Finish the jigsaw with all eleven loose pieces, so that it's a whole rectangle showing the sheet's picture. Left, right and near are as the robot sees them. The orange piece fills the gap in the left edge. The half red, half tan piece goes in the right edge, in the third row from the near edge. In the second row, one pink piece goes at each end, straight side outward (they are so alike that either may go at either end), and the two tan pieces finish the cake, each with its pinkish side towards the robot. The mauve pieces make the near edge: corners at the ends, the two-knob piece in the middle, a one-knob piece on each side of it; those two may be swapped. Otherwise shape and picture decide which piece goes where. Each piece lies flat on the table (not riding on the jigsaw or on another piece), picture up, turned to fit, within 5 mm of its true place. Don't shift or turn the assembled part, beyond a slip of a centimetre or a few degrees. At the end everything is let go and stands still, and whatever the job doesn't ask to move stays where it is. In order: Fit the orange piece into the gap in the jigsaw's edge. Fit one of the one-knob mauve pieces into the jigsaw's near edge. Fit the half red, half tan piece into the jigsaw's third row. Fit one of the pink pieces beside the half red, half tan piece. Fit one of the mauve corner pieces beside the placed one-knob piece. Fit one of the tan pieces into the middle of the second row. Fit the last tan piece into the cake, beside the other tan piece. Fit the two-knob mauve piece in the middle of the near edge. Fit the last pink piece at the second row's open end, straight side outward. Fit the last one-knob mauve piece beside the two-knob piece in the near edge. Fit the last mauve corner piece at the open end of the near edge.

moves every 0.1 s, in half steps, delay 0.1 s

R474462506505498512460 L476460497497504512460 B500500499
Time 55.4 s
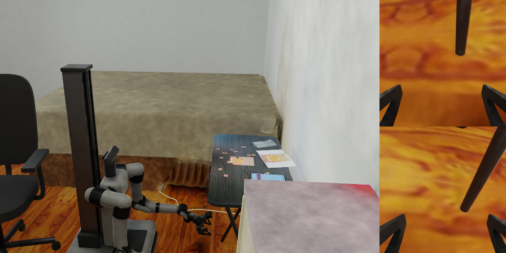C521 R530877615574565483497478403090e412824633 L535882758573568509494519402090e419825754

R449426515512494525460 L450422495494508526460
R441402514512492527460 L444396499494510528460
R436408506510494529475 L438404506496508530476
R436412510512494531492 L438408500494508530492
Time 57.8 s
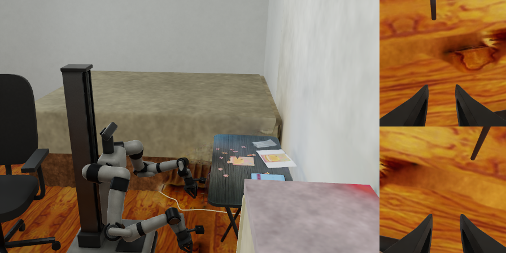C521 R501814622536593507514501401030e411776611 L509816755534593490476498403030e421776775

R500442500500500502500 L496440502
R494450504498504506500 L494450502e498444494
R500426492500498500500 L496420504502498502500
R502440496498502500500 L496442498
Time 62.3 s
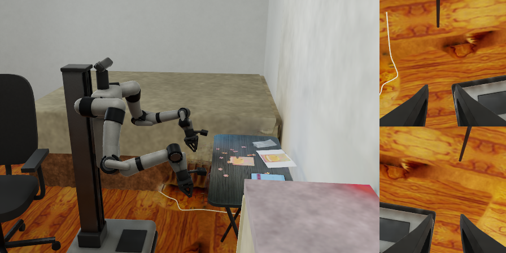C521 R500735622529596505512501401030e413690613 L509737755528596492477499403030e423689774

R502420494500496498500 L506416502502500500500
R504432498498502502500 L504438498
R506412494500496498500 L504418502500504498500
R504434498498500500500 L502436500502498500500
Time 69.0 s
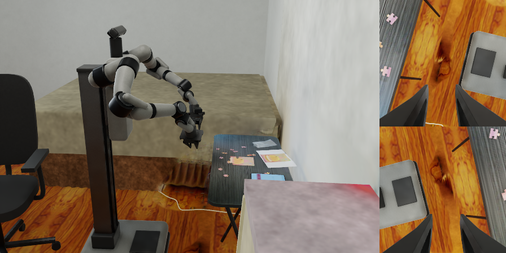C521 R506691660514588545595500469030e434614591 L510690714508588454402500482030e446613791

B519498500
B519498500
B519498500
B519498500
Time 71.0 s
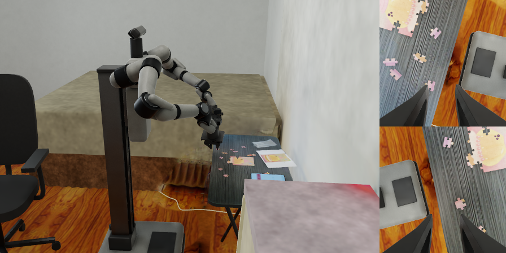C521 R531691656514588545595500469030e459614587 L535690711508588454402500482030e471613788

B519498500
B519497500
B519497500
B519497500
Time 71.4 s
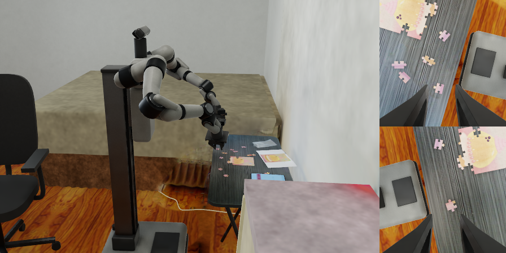C521 R536691656514588545595500469030e464614587 L540690710508588454402500482030e476613787

B519498500
B520498500
B520498500
B520498500
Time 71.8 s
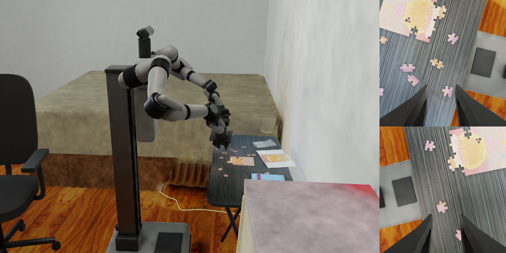C521 R541691655514588545595500469030e469614586 L545690710508588454402500482030e481613786

B519498500
B519498500
B519497500
B519497500
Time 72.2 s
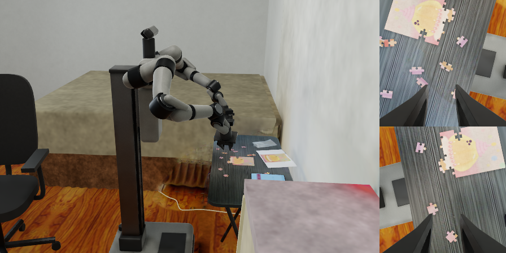C521 R546691654514588545595500469030e474614585 L550690709508588454402500482030e486613786

B519497500
B519498500
B519498500
B519498500
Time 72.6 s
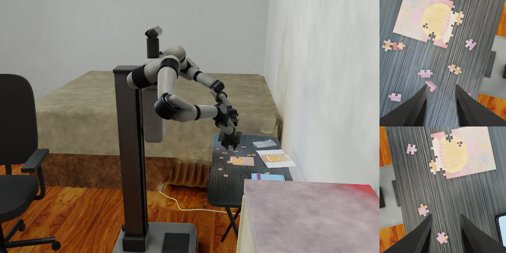C521 R551691653514588545595500469030e479614584 L555690708508588454402500482030e491613785

B519498500
B519497500
B519497500
B519497500
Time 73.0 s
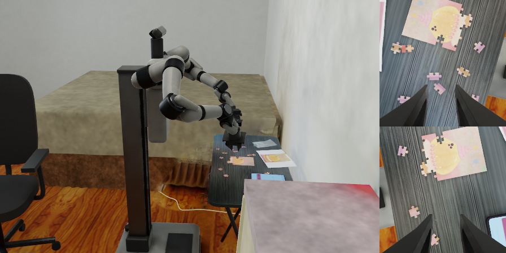C521 R556691653514588545595500469030e484614584 L560690708508588454402500482030e496613784

B519498500
B519498500
B519498500
B520498500
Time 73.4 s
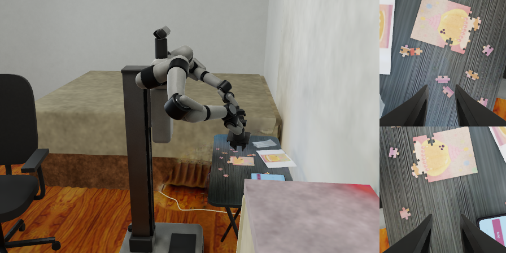C521 R561691652514588545595500469030e489614583 L565690707508588454402500482030e501613784

B520498500
B520498500
B519498500
B519497500
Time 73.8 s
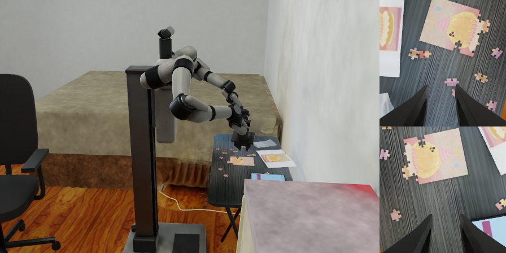C521 R566691651514588545595500469030e494614582 L570690706508588454402500482030e506613783

B519497500
B519497500
B519498500
B514498500
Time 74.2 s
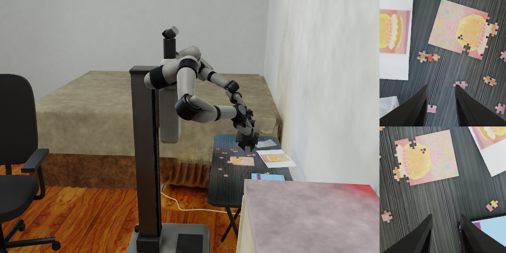C521 R571691651514588545595500469030e499614582 L575690706508588454402500482030e511613782

B509499500
hold
hold
hold
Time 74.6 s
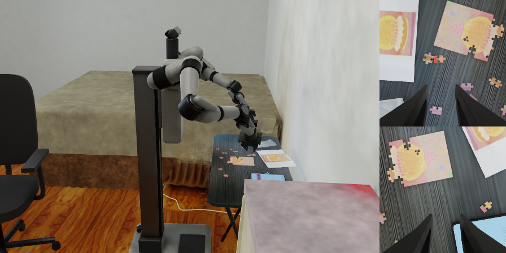C521 R574691650514588545595500469030e502614582 L577690705508588454402500482030e514613782

hold
R508508494486492503492 L492504527514508499500
R517520487472484504492 L485508555528516500500
R525524488466482506495 L482510573536518502500
R528520492468482506500 L487508577538516502500
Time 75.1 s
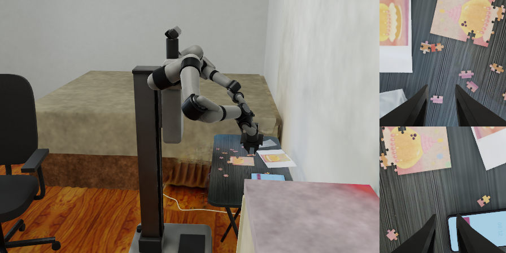C521 R575694648509594533597499476022e506615584 L576692711505593464401502489030e514610782

R527518490468484504500 L487508573536516502500
R527518490466484504500 L484508571536516502500
R525520490466484506500 L487508575536516502500
R530518492468482506500 L487508577536516502500
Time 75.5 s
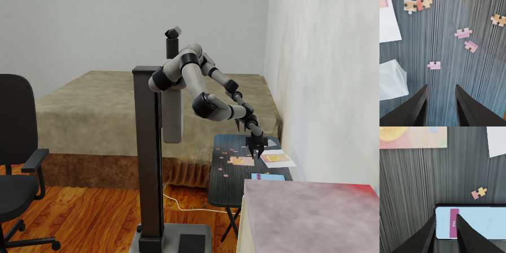C521 R579700644502599511599499489022e516615591 L572694724501599487400502503030e514604783

R546518495482472501500 L489504573522526499500
R560520502496464500500 L488500567508536500500
R558534500500462500500 L491498551504556500500
R554546501500464500500 L494500526504572500500
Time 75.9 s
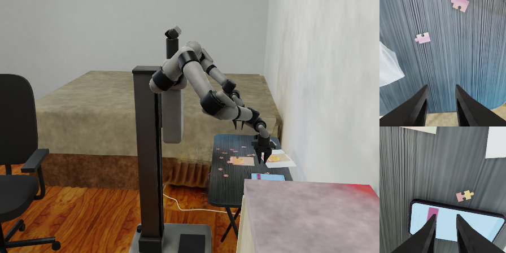C521 R588705643500600500599500510022e523615597 L571695736501600498404502526030e511598784

R532536506500476500500 L494500506502554502500
R509516509500464502500 L490502535504532502500
R497504510502446502500 L486504567504526500500
R498500500500438500500 L483506585504526500500
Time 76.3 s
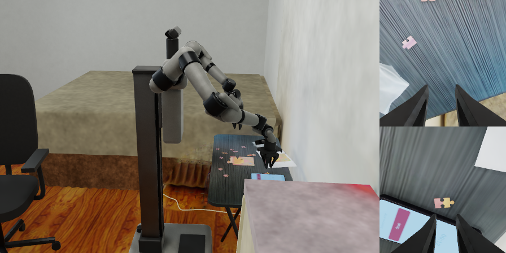C521 R595710644500600501593499537022e526617601 L568696740500600498419501558030e509594785

R502498494498438500500 L485510585504526498500
R500500494498442500500 L485514575502526500500
R502500496500450498500 L484514565502522500500
R506496508502462498500 L491508549502516500500
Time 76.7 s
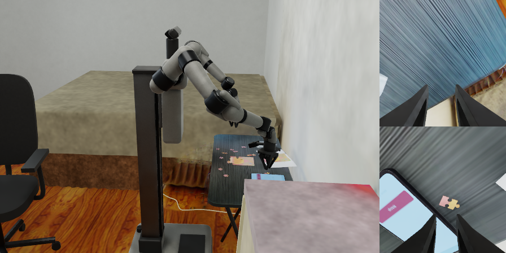C521 R593711642499600499569501572022e528615602 L566698755501600499431501572030e505590786

R506496508502456498500 L492506537502520500500
R506496508502448498500 L494506532502524500500
R508494507502452498500 L494508530502520500500
R510492507502464498500 L496506526502516500500
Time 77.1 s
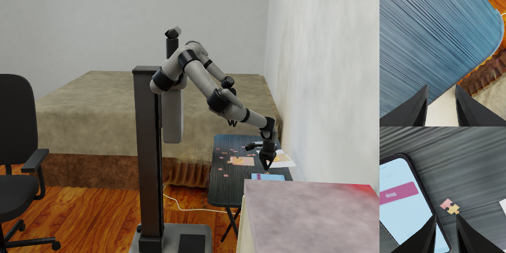C521 R593711642499600499541502591022e530614605 L564700761501600499442501581030e504590787

R509494509504442500500 L497502514500510500500
R506494508504418500500 L498500506
R505494512502408500500 L500500504
R505494518504406502500 L500498506
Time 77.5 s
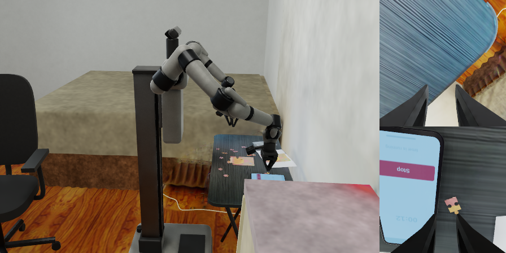C521 R594711641501600498493502600022e534614610 L564700763501600499446501584030e504590787

R503500520504446502500 L500498504
R497506514504484502500
R495512508
R498516504
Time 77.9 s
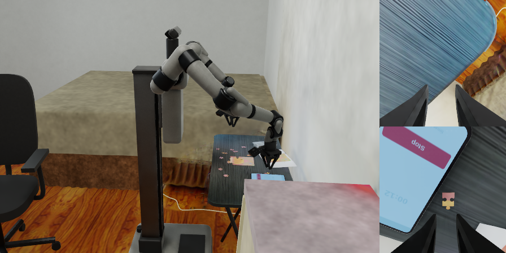C521 R595711643502600500462501592022e537615615 L564700764501600499447501585030e504590787

R496518506
R497518510
R497510512
R497506508
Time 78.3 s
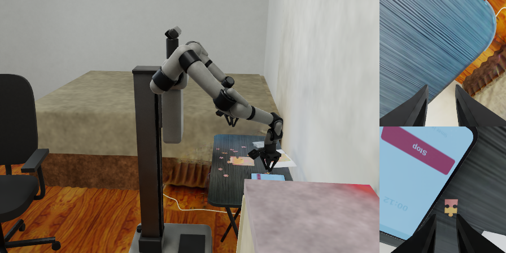C521 R595713642501600499462501592022e537616616 L564700764501600499447501585030e504590787

R499504508
R499502508
R499502508
R499502508
R499502508
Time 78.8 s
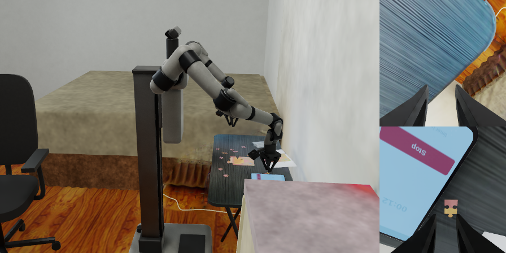C521 R595714642501600499462501592022e537616616 L564700764501600499447501585030e504590787

R498500506
R498500504
hold
hold
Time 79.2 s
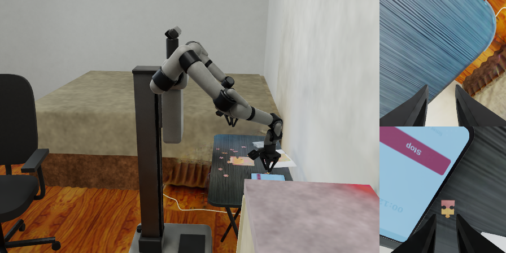C521 R595714643501600500462500592022e537617617 L564700764501600499447501585030e504590787

R498504500
R498510500
R498510500
R498510500
R500510500
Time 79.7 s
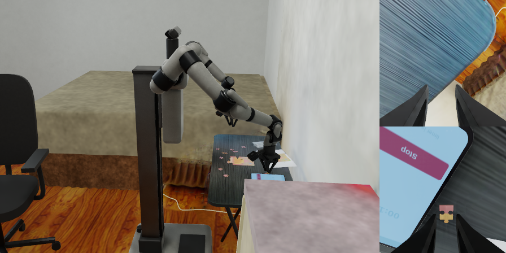C521 R594716643501600501462500593022e537618617 L564700764501600499447501585030e504590787

R500510500
R500506498
R502502500
R502500500
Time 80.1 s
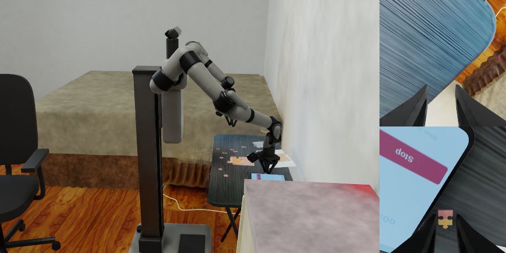C521 R594718643500600501462500593022e537619618 L564700764501600499447501585030e504590787

R502502500
hold
hold
R502504500
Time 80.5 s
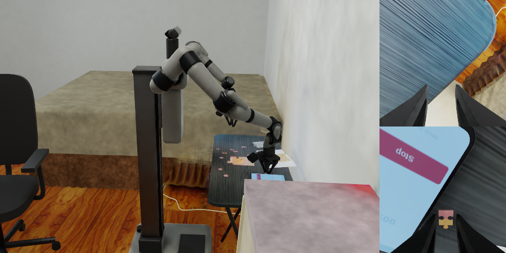C521 R594718643500600501462499592022e537619618 L564700764501600499447501585030e504590787

R502504498
R502504498
R502504498
R502504498
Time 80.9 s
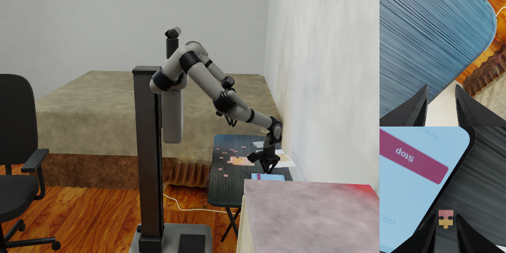C521 R594718643500600501462499593022e537619618 L564700764501600499447501585030e505590787

R502504498
R502504498
R502504498
R502504498
R502504498
R502504498
R502504498
R502504498
R502504498
R502502498
R502500498
R502500498498502500487
R500500498498502500487
R500500502498500500494
hold
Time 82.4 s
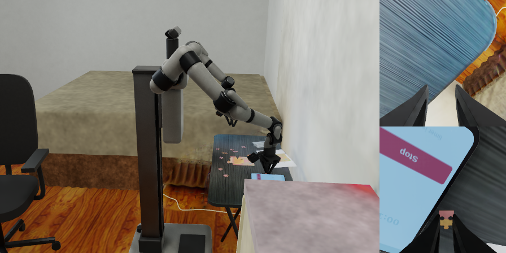C521 R594718643500600500463500593013e537619618 L564700764501600499447501585030e505590787

hold
R498500504
R498496504500498500504
R498490502
